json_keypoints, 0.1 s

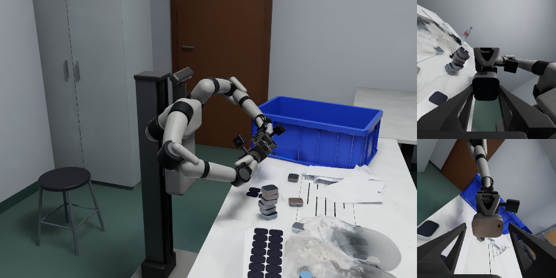R 386 3 198, -2 100 1, 71 0 70, 82. L 389 26 197, 1 -100 1, -70 0 72, 46. Base. Camera 743 -1685 871, -31 89 -34, 95 33 0
{"right": {"points": [388.0, -116.7, 196.6, 349.8, 3.2, 161.9, 422.5, 3.4, 234.1]}, "left": {"points": [388.4, 146.3, 196.3, 366.1, 26.4, 220.6, 412.1, 26.3, 173.4]}, "base": [0.0, 0.0, 0.000]}

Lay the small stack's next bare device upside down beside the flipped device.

{"right": {"points": [395.0, -130.6, 199.7, 358.2, -12.7, 157.1, 432.8, -8.8, 227.9]}, "left": {"points": [402.0, 167.4, 195.4, 392.3, 47.5, 189.2, 407.1, 48.8, 175.1]}, "base": [-0.1, 0.0, 0.000]}
